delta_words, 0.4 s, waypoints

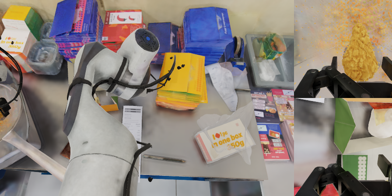R -142 665 372, -42 89 16, -90 -39 -18, 66. L -590 714 260, -14 94 -32, -91 0 41, 78. Camera 753, 1 91 41, 100 -1 0

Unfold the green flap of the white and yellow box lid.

R left 7 up 3 away 20 tipaway 4 cw 6 tipright 20 open 7 L right 0 close 1
